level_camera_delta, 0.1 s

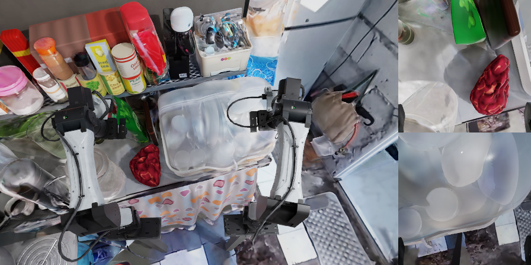R 229 678 452, -3 89 46, 100 0 6, 98. L -313 684 425, 1 90 43, 100 -2 2, 98. Camera 980, -1 85 52, 100 1 0

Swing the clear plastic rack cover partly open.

R499503499509499501479
